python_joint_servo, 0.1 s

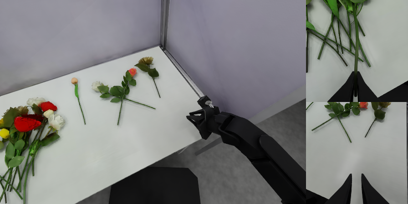R joints 5 32 25 -113 -27 14 43, 433 -116 131, 53 56 -64, 72 -69 0, 16. L joints -70 -31 34 94 38 -26 -6, 118 506 73, 59 1 -81, 0 -100 -1, 5. Torso joints 32. Base. Camera 220 26 606, 50 1 -87, 3 -100 1
right.servo_j([0.087, 0.562, 0.440, -1.972, -0.477, 0.239, 0.744])
right.gripper.move(0.016)
left.servo_j([-1.224, -0.549, 0.591, 1.635, 0.659, -0.450, -0.110])
left.gripper.move(0.005)
torso.move(0.032)
base.move(0.000, 0.000, 0.000)

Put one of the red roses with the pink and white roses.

left.servo_j([-1.211, -0.549, 0.572, 1.688, 0.646, -0.421, -0.177])
left.gripper.move(0.000)
